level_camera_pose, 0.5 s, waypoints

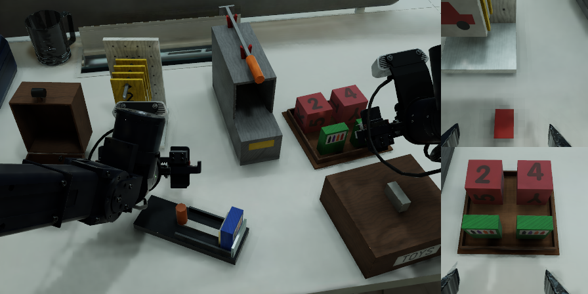R 247 481 494, -22 71 67, 95 1 30, 59. L -112 549 477, 2 65 76, 100 -1 -2, 64. Camera 602, 0 73 68, 100 0 0
R562620374478571567595501530059 L472637369502565576600499498064

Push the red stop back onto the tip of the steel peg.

R562620373478571567595501530060 L471638369501565576600500499064
